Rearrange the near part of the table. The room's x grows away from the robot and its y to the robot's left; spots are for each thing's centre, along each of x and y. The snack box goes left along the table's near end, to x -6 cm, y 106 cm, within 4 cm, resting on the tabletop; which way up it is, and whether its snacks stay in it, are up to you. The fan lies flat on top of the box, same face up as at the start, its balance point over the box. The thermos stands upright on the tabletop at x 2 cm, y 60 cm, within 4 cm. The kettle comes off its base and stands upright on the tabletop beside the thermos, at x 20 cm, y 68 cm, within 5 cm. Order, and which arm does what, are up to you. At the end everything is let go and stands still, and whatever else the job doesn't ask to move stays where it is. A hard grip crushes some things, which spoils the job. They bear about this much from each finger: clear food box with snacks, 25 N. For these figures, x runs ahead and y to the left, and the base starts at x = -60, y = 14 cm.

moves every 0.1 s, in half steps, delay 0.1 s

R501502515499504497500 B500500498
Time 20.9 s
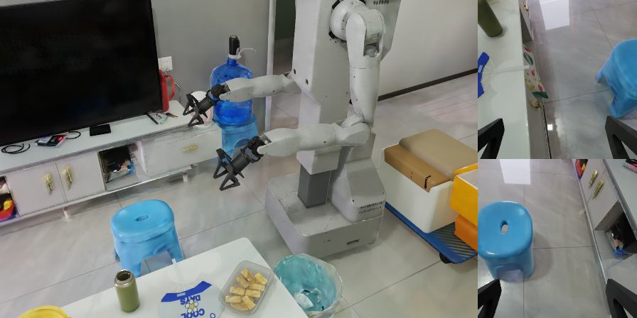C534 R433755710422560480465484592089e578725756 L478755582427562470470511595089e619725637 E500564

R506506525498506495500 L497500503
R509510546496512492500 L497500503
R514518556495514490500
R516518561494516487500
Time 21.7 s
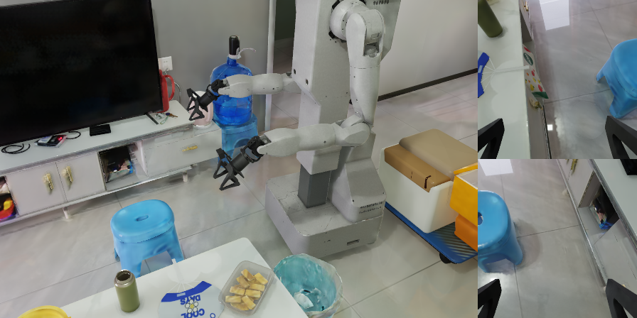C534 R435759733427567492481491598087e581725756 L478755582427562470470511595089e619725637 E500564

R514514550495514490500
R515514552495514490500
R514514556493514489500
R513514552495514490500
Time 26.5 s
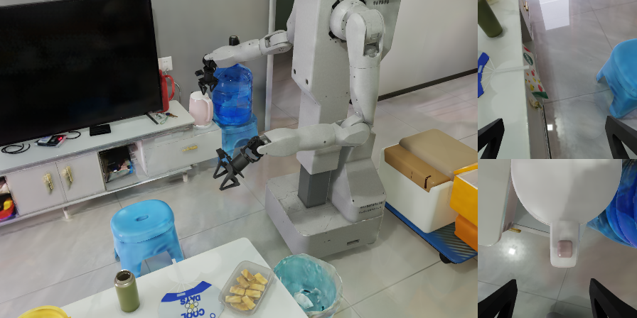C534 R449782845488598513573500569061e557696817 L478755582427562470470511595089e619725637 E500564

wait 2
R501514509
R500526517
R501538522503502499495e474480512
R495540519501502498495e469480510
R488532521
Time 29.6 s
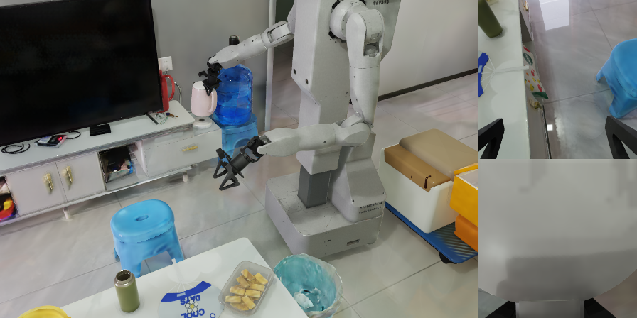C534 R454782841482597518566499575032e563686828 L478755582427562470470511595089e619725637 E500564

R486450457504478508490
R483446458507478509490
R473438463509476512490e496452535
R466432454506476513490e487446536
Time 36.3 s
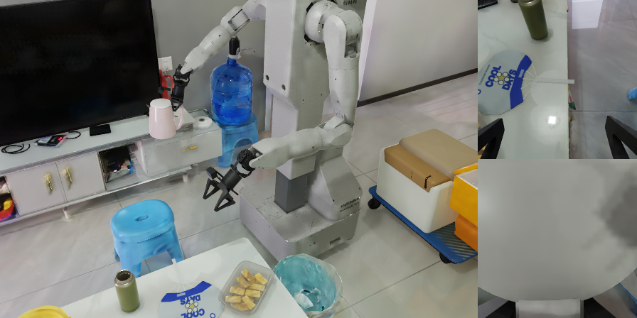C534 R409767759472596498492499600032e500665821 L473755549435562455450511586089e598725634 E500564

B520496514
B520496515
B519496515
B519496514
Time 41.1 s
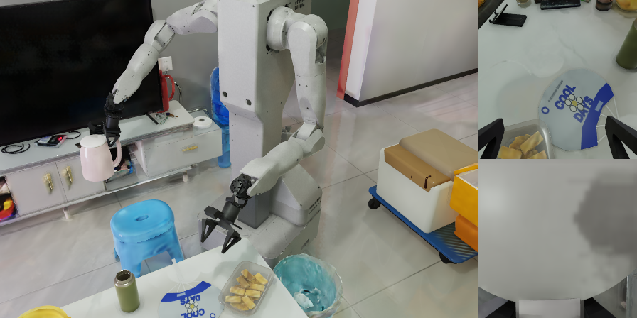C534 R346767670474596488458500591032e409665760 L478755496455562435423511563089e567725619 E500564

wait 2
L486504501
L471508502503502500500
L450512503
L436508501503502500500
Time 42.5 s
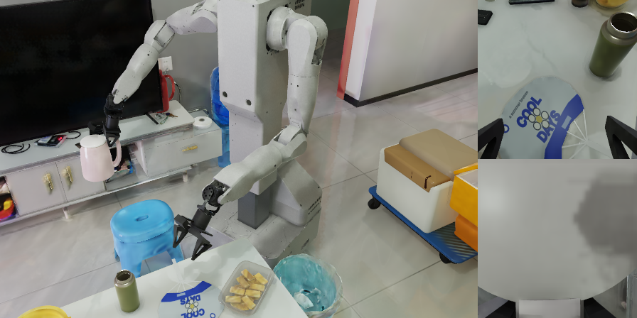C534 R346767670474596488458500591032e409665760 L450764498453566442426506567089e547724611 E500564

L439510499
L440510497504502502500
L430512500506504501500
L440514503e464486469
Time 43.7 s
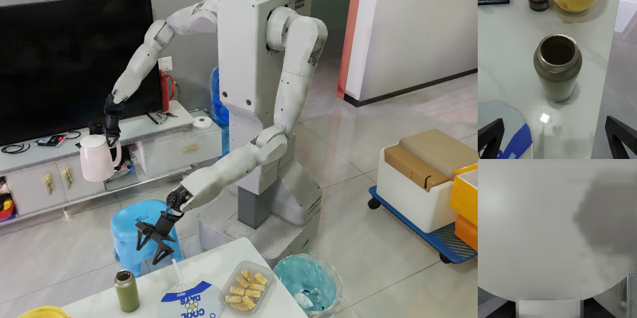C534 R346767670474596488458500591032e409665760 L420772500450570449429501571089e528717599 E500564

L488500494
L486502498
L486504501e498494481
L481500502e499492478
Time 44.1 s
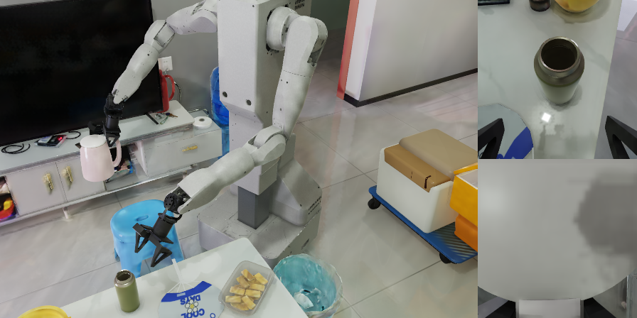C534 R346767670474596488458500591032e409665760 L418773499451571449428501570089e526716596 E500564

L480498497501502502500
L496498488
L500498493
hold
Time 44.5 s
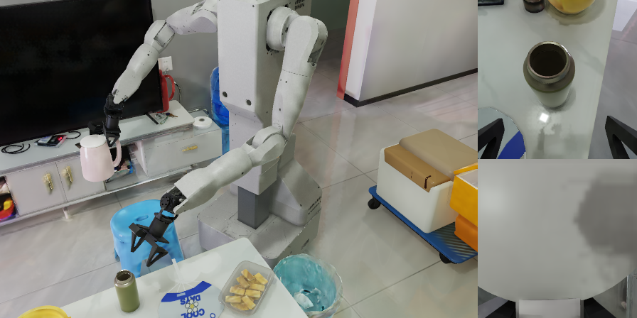C534 R346767670474596488458500591032e409665760 L415773499450571450429500571089e525714594 E500564

hold
hold
L493508488
L485516476
L475524464
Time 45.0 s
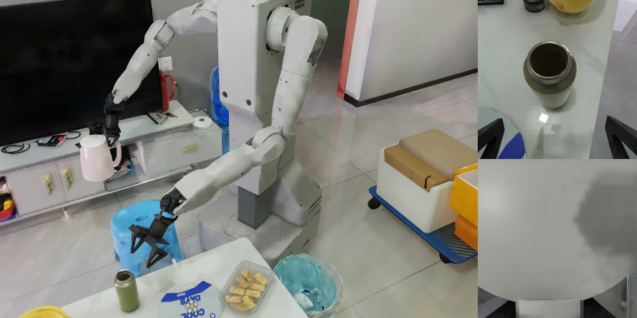C534 R346767670474596488458500591032e409665760 L416776497451571450429500571089e523713592 E500564

L467522457
L461526462
L459528466
L461534469e421422442
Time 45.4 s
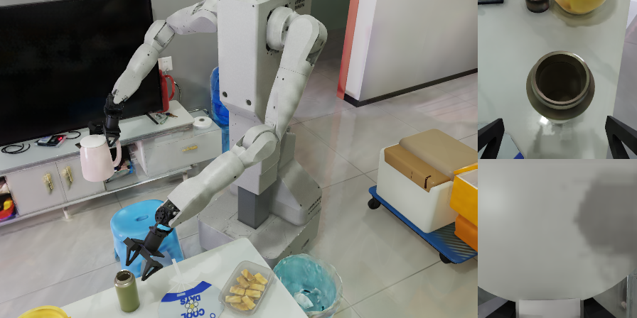C534 R346767670474596488458500591032e409665760 L411783489450571450429500570089e513704584 E500564

L460532470e385376431
L463526468e382382437
L465520474e405424451
R500506500 L463514488e435458467
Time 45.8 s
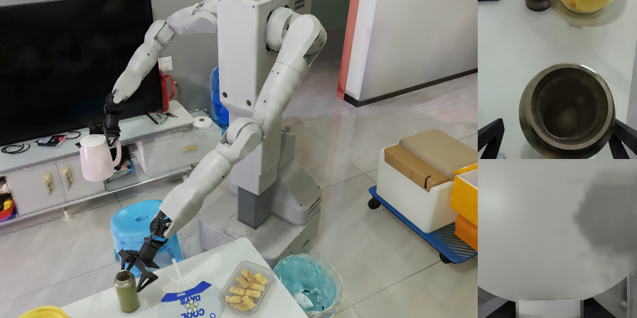C534 R345765670474596488458500591032e409666761 L407789482451571449428501569089e500692576 E500564

R504512502 L466508505503504500460e462480483
R508510504 L477502510503504500460
R507500502 L494502502500500500460
R500492497 L500504500499500498460
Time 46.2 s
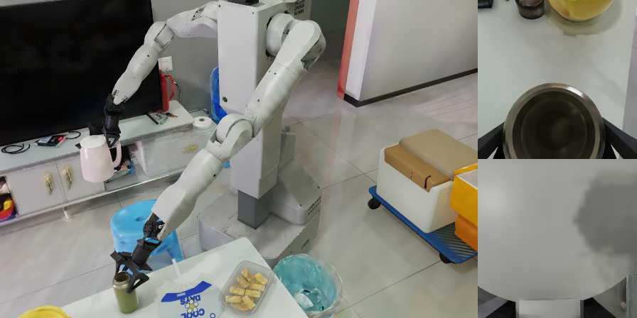C534 R346768671474596489458499591032e408668761 L402788482449570450429499571071e493687572 E500564

R495488494 L501504502499500498460
R494490495 L503504500499500498460
R496496498 L502494499
L500482500
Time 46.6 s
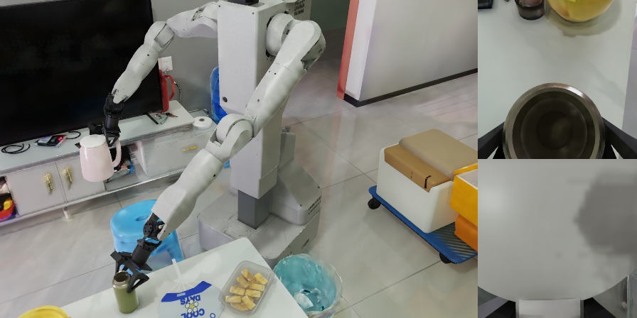C534 R345766670473596488458500591032e408667762 L402788482451572450429500570071e495691574 E500564

R502504503 L502468503e570570520
R502504503 L508460501e572558508
L517456502e572552506
R495494496 L518444491
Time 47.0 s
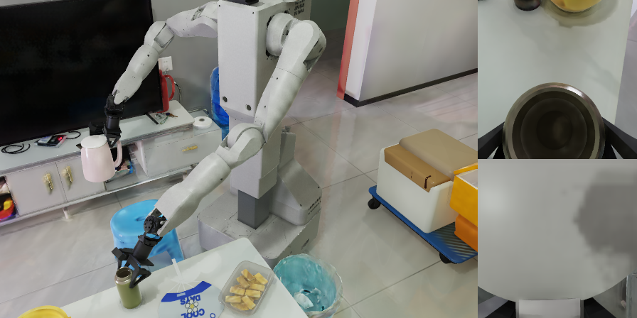C534 R346767671475596489458499591032e408667761 L404785486451573452430500571071e505702578 E500564

R495494496 L511464492
R496498498 L502484499
L494488499
L489482498
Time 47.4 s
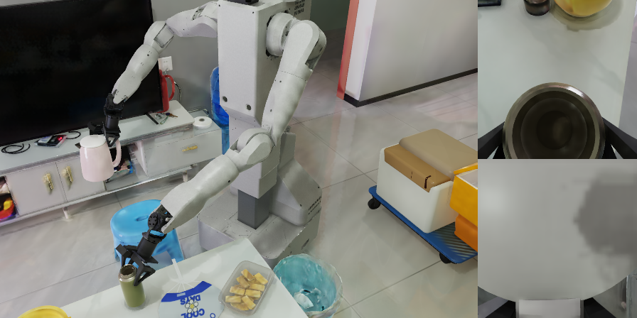C534 R345767670474596488458499591032e408667761 L408783485452572451429501570071e512706578 E500564

L488480497
R506500501 L488480497
L490484497
L492486499
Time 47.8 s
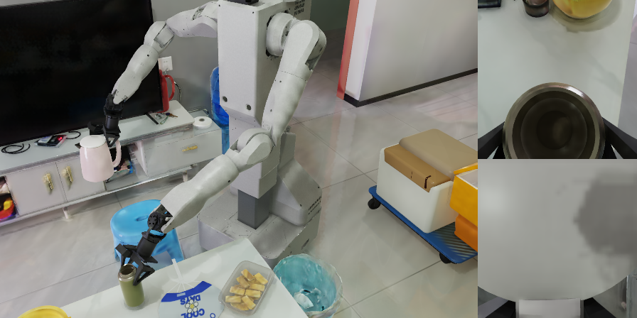C534 R345767670474596488458499591032e408667761 L407782485451572450429501570071e512706578 E500564

L494490499
L496494501
hold
hold
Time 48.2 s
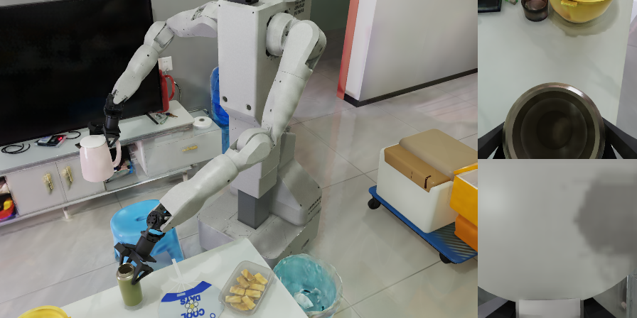C534 R346767670474596488458499591032e408667761 L406781485451571450429500571071e512707579 E500564

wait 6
R499496498 L513496508
L528496517
L548498527
L569508528
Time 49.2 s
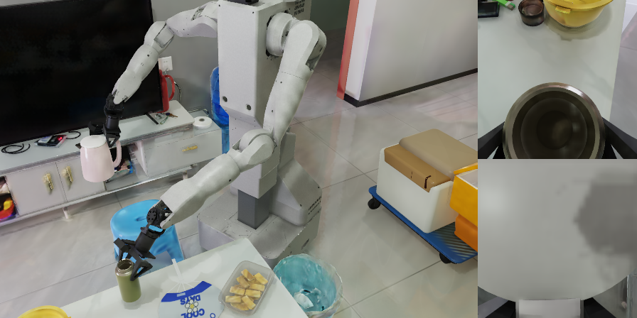C534 R346767670474596488458500591032e408667761 L407776487449570450430500572071e517711582 E500564

L582518536
L583518540
L565510533
L561506534
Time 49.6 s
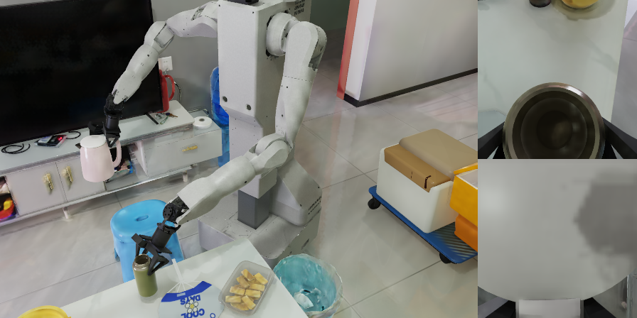C534 R346767670474596488458500591032e408667761 L421781496450572451430500571071e531720589 E500564

L563492530
L557492529
L567506535
L575510536
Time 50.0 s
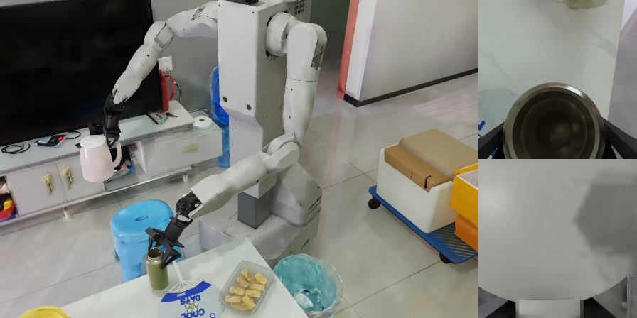C534 R346767670474596488458500591032e408667761 L429779501449571450430500571071e542724594 E500564

L567504532
L565504533
L568502536e575510526
L562500536e570506522
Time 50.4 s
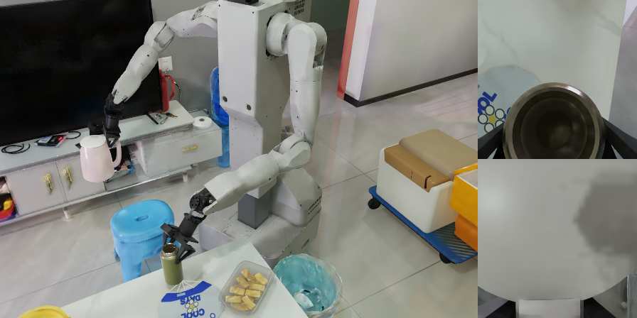C534 R346767670474596488458500591032e408667761 L442779509449571450429499571071e555728601 E500564

L570504532
L571504537
L562500536
L563504537
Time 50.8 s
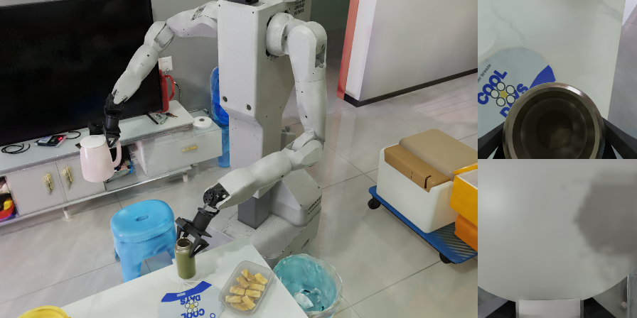C534 R346767670474596488458500591032e408667761 L453780515450571450430500571071e568729606 E500564

L569502538
L566500530
L567504535
L567502539
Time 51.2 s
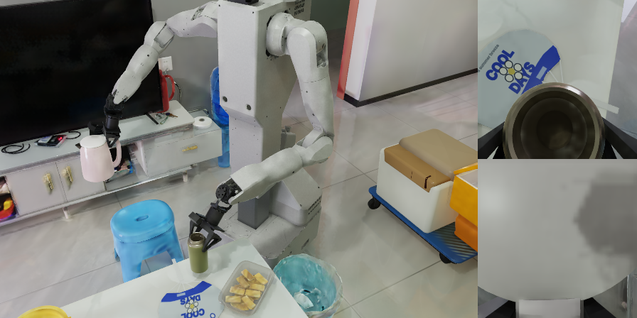C534 R346767670474596488458500591032e408667761 L464780522450571451430500571071e579729613 E500564

L561498534
L567502535e570482522
L569500538e574478522
L560498533
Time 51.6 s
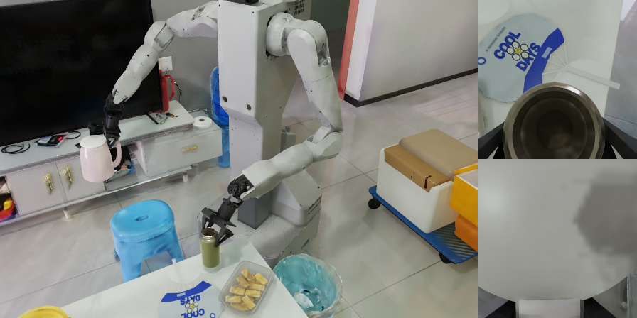C534 R346767670474596488458500591032e408667761 L475779529449571451430499571071e590727618 E500564

L559502531
L560504533
L550508530
L545520526
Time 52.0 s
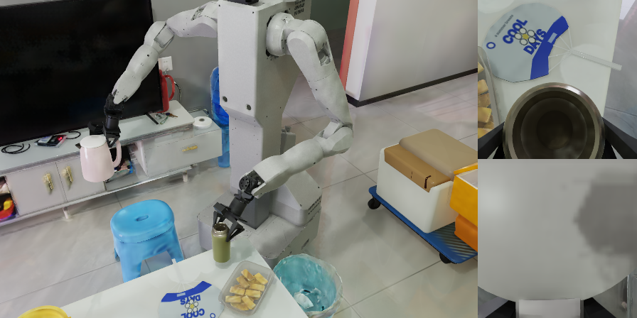C534 R346767670474596488458500591032e408667761 L485780534450571450430500571071e599724622 E500564

L533526517
L523526510
L519530506
L516532505
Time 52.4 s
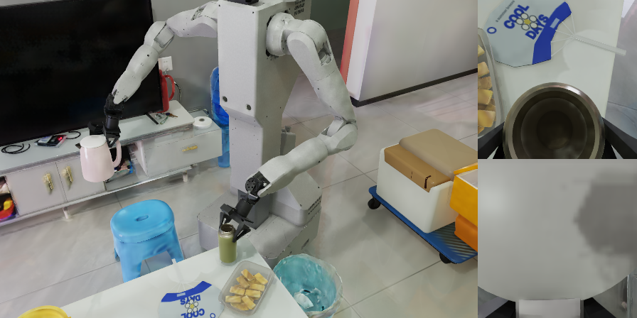C534 R346767670474596488458500591032e408667761 L489785536450571450429499571071e603722624 E500564

L512522506502500499520
L508510504500500497520
L504500505500500500518
L505502504
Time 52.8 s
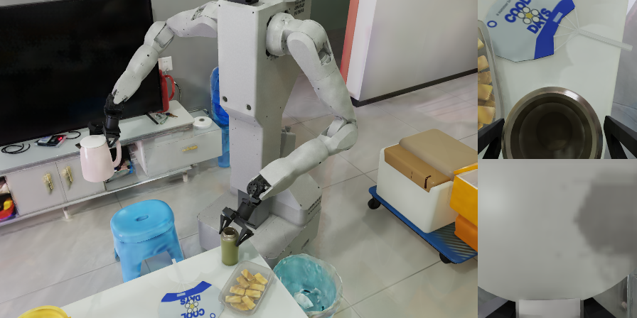C534 R346767670474596488458500591032e408667761 L490787536450570450429499570089e603722625 E500564

L506504505
L508504507
L505502504
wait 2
L509490508
L516478515
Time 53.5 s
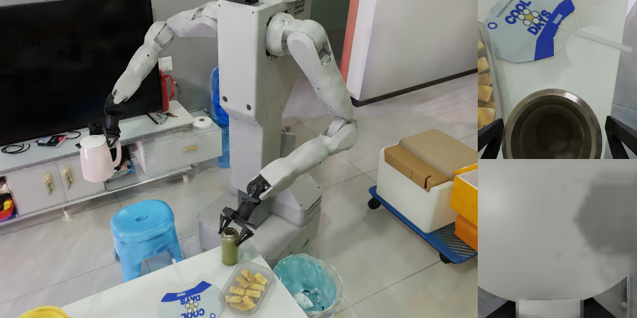C534 R346767670474596488458500591032e408667761 L490787536449570450429499570089e604722625 E500564

L525466523
L535464529
L539454535
L540448540
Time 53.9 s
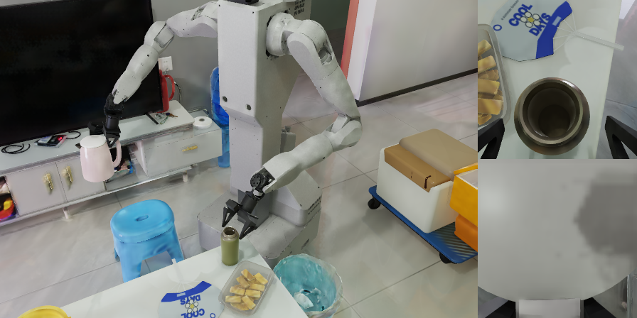C534 R346767670474596488458500591032e408667761 L495779541449570450429500571089e610719629 E500564

L539452538
L537458535
L529464528
L525470523
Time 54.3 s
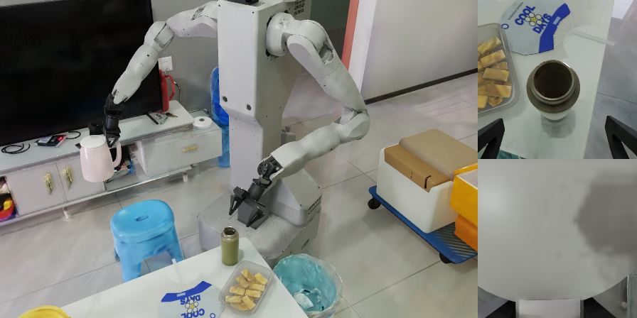C534 R346767670474596488458500591032e408667761 L501771548449570450429500571089e617714634 E500564

L515484514
L508494504
hold
hold
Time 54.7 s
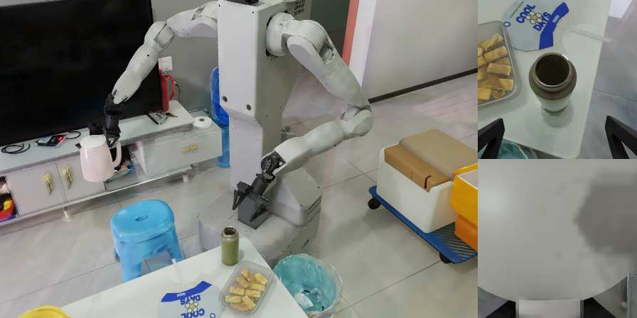C534 R346767670474596488458500591032e408667761 L503769550449570450429499571089e620712636 E500564

hold
L501496482
L503494465
L504490439
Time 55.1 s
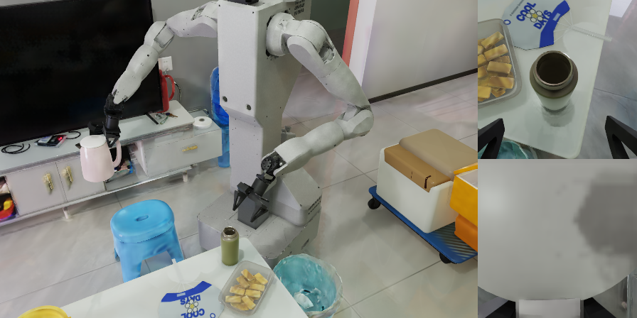C534 R346767670474596488458500591032e408667761 L504770548450571451429499571089e620713634 E500564

L504486422
L501490449
L501492449
L501494442
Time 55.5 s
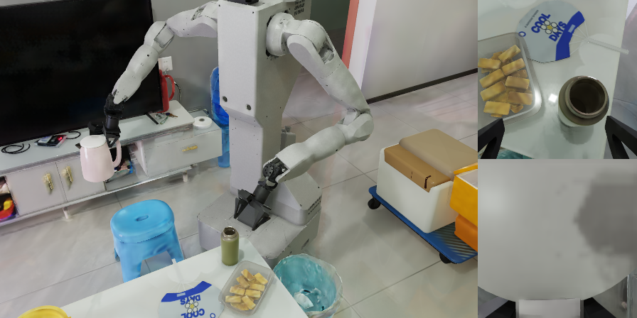C534 R346767670474596488458500591032e408667761 L504767535450570449429500570089e619714626 E500564

L504498439e497498447
L506494425e497498440
L504492419
L503498428
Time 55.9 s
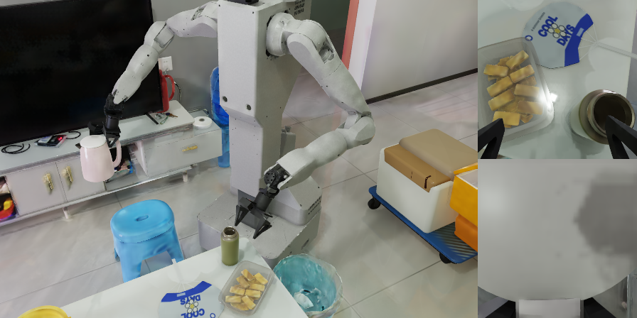C534 R346767670474596488458500591032e408667761 L506769524450571451429499571089e617715618 E500564

L504510432502496499500
L503524435503492498500
L501518454503492498500
L496518468508484497500
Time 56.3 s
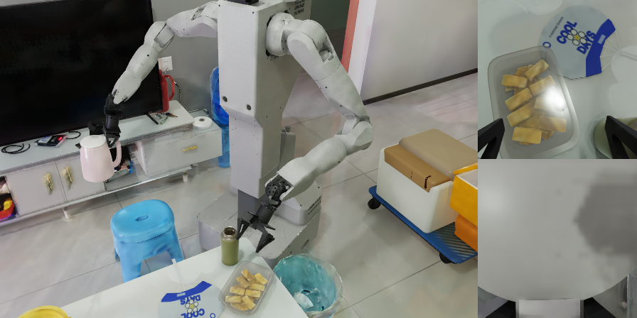C534 R346767670474596488458500591032e408667761 L507773511454573449426501568089e612717611 E500564

L495522474512472496500e442526503
L496540475515466494500e427534510
L491542479515468494500
L489538478514470495500
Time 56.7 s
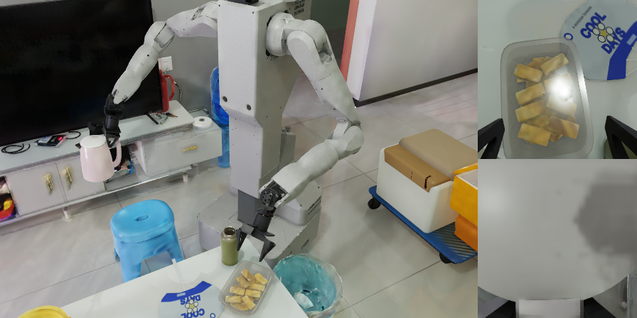C534 R346767670474596488458500591032e408667761 L509780506470579447414501551089e601722612 E500564

L490536483513472498500
L489528488509480498500e455510494
L491524492507484500500e472504486
L497518490506488498500
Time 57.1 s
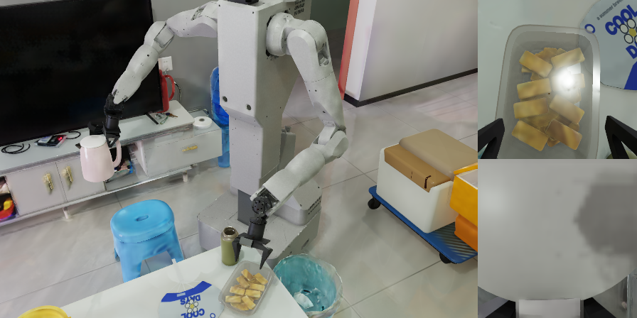C534 R346767670474596488458500591032e408667761 L507787505479584450407498537089e589727613 E500564

L505512484504486495500
L496510491503488498500
L487506500503494500500e500494483
L491508502504494502500e507492477
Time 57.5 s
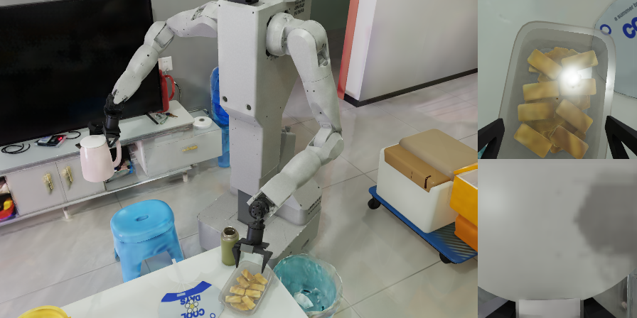C534 R346767670474596488458500591032e408667761 L508790502485586451404500529089e586727611 E500564

L502508493502494499500
L514506479501490494500
L498504491502494499500
L490500497
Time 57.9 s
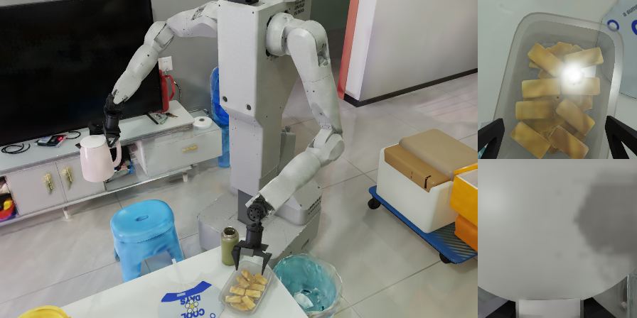C534 R346767670474596488458500591032e408667761 L510792500489587451403501524089e586727609 E500564

L494498502e504494492
Le507494492
hold
L502496496
